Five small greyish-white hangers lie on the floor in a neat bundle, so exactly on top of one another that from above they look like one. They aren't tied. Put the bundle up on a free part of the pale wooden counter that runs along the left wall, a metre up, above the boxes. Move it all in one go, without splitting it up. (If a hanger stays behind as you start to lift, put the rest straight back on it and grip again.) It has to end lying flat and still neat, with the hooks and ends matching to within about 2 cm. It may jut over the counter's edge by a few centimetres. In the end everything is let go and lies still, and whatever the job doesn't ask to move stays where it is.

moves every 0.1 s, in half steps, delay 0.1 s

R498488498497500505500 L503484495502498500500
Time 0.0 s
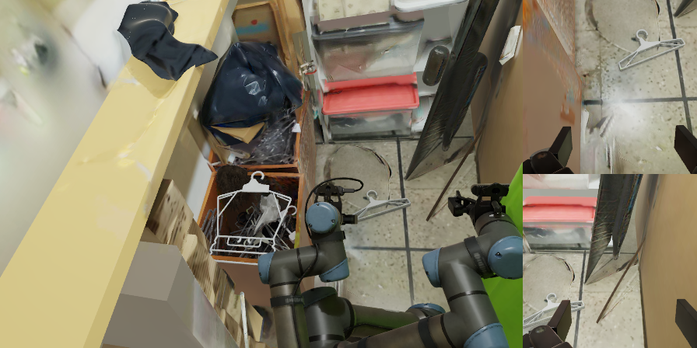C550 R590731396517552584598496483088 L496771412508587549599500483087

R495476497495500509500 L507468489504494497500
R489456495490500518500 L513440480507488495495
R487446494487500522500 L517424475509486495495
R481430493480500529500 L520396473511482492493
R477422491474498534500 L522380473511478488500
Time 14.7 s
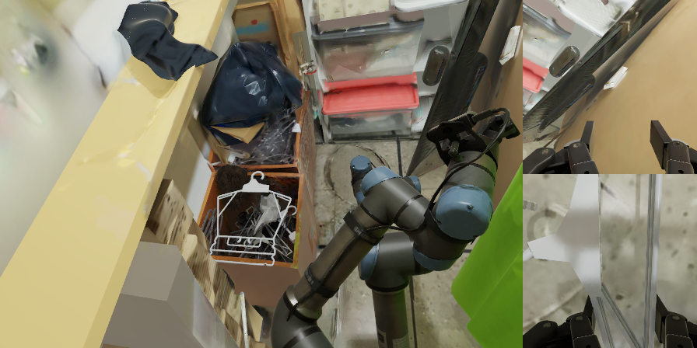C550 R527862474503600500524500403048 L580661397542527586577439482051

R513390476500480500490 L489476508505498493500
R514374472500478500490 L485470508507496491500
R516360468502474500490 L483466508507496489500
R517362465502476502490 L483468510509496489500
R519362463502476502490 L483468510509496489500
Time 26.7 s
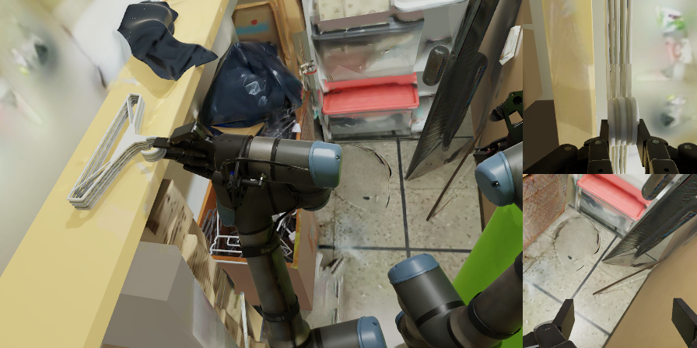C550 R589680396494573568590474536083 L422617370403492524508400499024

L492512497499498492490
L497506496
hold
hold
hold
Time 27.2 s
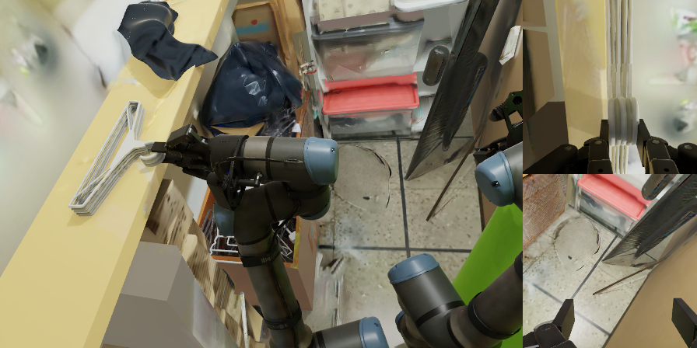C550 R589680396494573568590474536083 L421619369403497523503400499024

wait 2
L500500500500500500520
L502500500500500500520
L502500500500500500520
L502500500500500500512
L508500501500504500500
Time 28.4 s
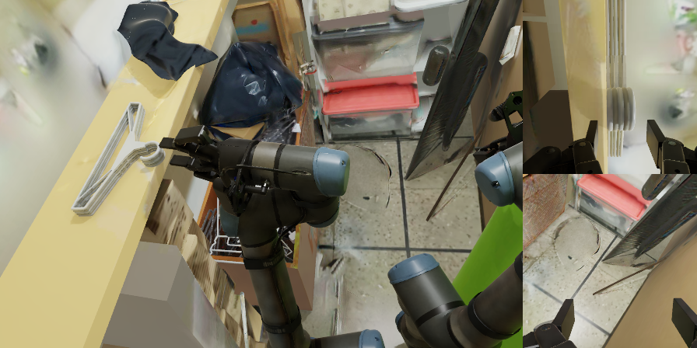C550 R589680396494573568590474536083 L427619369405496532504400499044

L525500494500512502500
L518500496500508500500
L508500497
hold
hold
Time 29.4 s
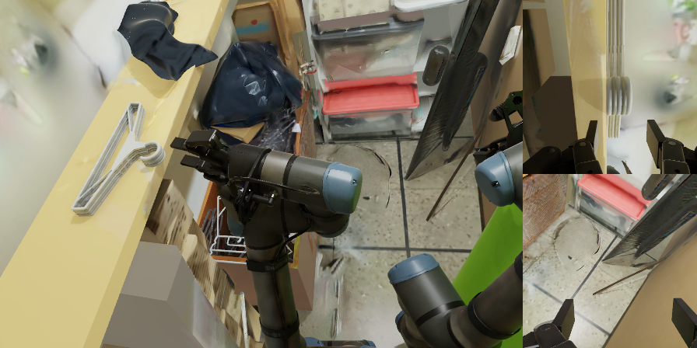C550 R589680396494573568590474536083 L431619368408495539504400497044

hold
hold
hold
hold
hold
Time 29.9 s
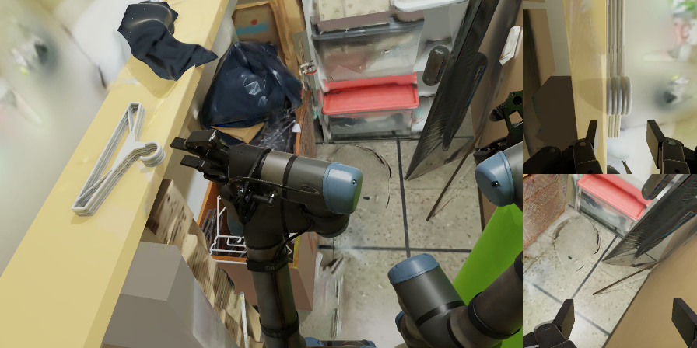C550 R589680396494573568590474536083 L431619368408495539504400497044

hold
hold
hold
hold
hold
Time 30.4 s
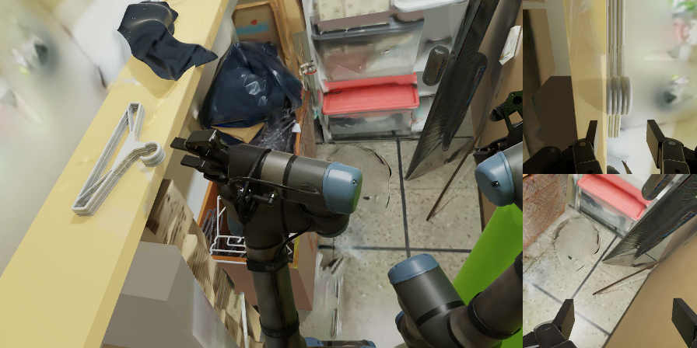C550 R589680396494573568590474536083 L431619368408495539504400497044

done
